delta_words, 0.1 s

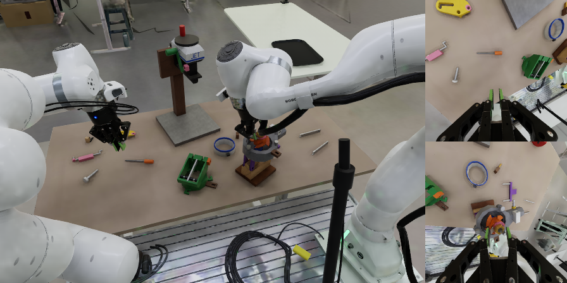R 149 637 767, 31 92 25, 72 -40 57, 43. L -299 667 729, 21 98 -2, 98 -21 -7, 18. Camera 834, 0 66 75, 100 0 0

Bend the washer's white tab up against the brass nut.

R right 4 down 2 away 2 tipnear 6 tipleft 7 open 1 L right 0 open 1
